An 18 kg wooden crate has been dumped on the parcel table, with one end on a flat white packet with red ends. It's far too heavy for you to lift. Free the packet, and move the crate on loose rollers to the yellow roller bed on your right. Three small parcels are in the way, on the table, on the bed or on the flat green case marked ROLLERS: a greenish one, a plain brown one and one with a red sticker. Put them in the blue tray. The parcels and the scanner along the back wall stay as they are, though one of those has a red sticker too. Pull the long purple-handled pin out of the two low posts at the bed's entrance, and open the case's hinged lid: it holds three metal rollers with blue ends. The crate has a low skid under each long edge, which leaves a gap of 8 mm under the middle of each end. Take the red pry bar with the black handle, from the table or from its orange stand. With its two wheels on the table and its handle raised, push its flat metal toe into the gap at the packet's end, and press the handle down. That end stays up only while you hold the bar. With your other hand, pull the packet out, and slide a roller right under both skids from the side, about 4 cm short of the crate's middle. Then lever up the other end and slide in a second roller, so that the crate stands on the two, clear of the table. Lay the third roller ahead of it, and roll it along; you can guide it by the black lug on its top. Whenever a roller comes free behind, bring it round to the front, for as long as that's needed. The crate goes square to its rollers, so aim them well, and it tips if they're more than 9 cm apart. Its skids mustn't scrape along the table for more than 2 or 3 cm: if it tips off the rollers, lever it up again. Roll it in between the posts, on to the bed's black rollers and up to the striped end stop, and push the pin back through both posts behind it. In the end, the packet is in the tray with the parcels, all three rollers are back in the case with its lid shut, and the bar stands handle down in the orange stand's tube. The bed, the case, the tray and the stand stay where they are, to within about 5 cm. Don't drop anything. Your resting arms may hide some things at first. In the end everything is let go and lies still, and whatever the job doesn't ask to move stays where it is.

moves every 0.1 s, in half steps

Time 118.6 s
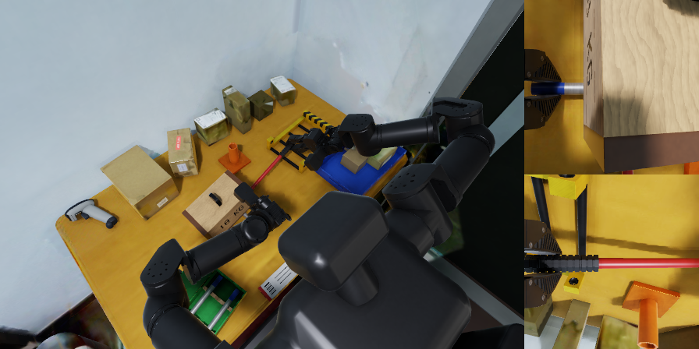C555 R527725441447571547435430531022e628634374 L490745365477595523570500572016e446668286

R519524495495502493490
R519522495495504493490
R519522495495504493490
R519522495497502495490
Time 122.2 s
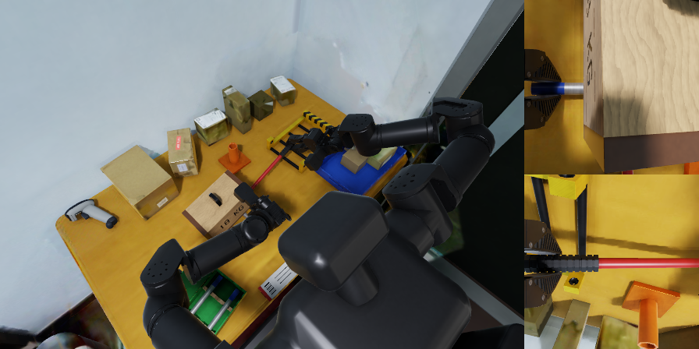C555 R527725441447571547435431531022e628634374 L490745365477595523570500572016e446668286

R519522495495502493490
R519522495495502496490
R519522495495502496490
R519524495495502493490
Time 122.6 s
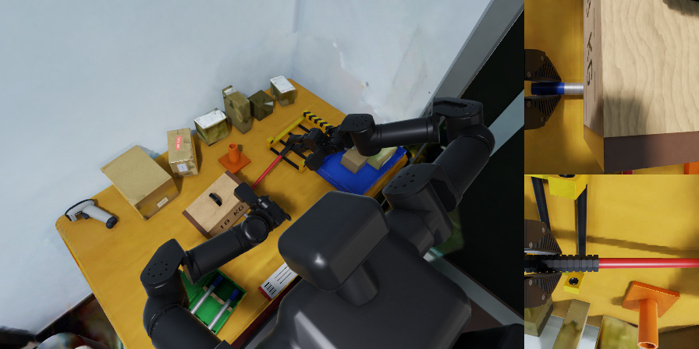C555 R527725441447571547435430531022e628634374 L490745365477595523570500572016e446668286

R519524495495502493490
R519522495495504493490
R518512494498504493490
R515502494500502490490
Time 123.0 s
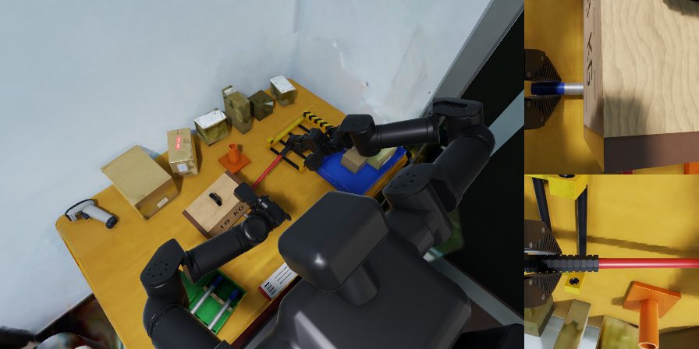C555 R527724441448571548434431531022e628634374 L490745365477595523570500572016e446668286

R511488493503502487490
R507478495507502485490 Le500480513
R504474495507502485490 Le500474516
R504472495506502487490
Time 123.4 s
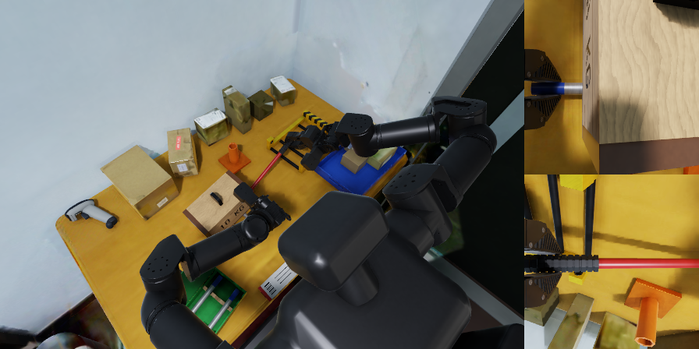C555 R526718440454572552429435526022e628633374 L490746365477595523570499572016e445665287

R502472494507504488490
R501472496507504488490
R501474496507504488490
R499474494510502488490 L502496501e503482513
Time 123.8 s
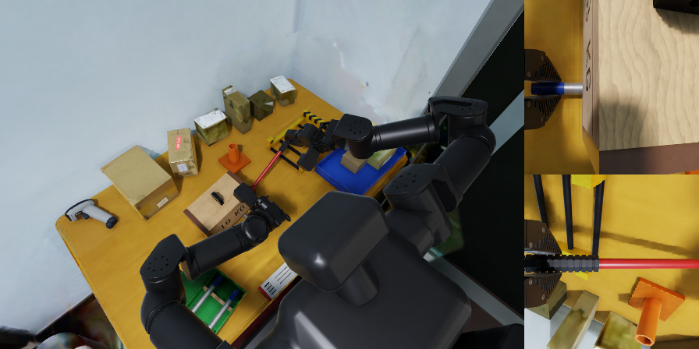C555 R525712438461572558424440523022e628633375 L490746365478595522570500572016e445665288

R489470491512500489490 L502496501e502478514
R486470486510500490490 L502494501
R492474491508500493490 L502496501
R497478497505500494490 L502496501
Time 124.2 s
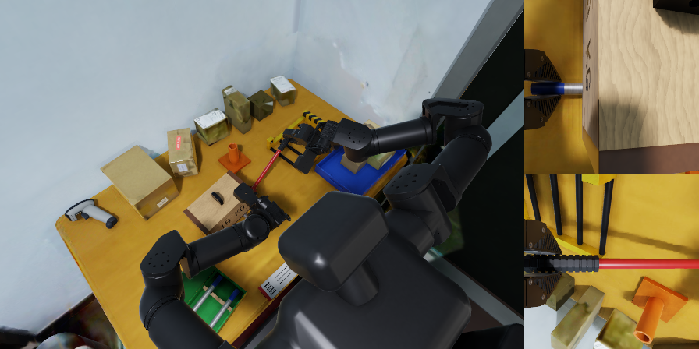C555 R524707436466570563419444519022e627635375 L490746365477595522570500572016e445662289

R507486511 L503496500
R515492520 L503496500e502486510
R521492528 L502496501500500503514e502484510
R523490529 L502494501500502503514
